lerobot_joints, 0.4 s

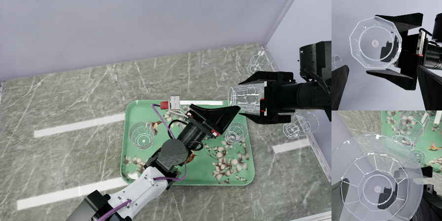R joints -7 89 87 -61 -17 94, 376 -268 239, 47 23 -85, -88 17 -44, 76. L joints -54 130 79 68 -1 -82, 352 -214 234, 59 -76 28, -28 13 95, 85. Camera 153 2 743, 41 -9 -91, -20 -98 1
{"right_j1.pos": -7.5, "right_j2.pos": 88.7, "right_j3.pos": 86.7, "right_j4.pos": -60.5, "right_j5.pos": -16.6, "right_j6.pos": 93.7, "right_grip.pos": 88, "left_j1.pos": -53.7, "left_j2.pos": 130.1, "left_j3.pos": 78.7, "left_j4.pos": 68.2, "left_j5.pos": -1.1, "left_j6.pos": -81.8, "left_grip.pos": 99}

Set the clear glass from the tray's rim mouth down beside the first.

{"right_j1.pos": -7.5, "right_j2.pos": 88.6, "right_j3.pos": 86.7, "right_j4.pos": -60.5, "right_j5.pos": -16.6, "right_j6.pos": 93.7, "right_grip.pos": 40, "left_j1.pos": -53.3, "left_j2.pos": 136.3, "left_j3.pos": 93.3, "left_j4.pos": 57.8, "left_j5.pos": 1.0, "left_j6.pos": -82.3, "left_grip.pos": 100}
